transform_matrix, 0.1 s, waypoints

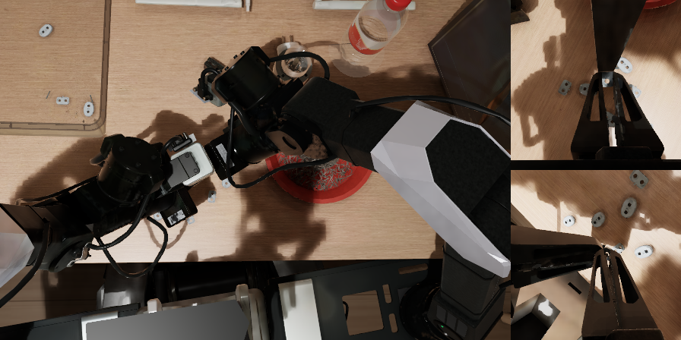R 245 -36 84, -12 54 -84, 39 -75 -54, 2. L 236 -16 80, 25 -67 -70, -94 -35 -1, 8. Camera 149 -19 850, 10 -9 -99, -14 -99 8
right matrix: 0.915 0.385 -0.123 0.245 0.388 -0.750 0.535 -0.036 0.114 -0.537 -0.836 0.084; gripper: 0.002
left matrix: 0.239 -0.937 0.253 0.236 -0.656 -0.348 -0.670 -0.016 0.716 -0.006 -0.698 0.080; gripper: 0.008

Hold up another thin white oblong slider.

right matrix: 0.916 0.382 -0.119 0.246 0.384 -0.752 0.536 -0.034 0.115 -0.537 -0.836 0.085; gripper: 0.000
left matrix: 0.235 -0.940 0.247 0.237 -0.655 -0.341 -0.674 -0.016 0.718 -0.003 -0.696 0.080; gripper: 0.003
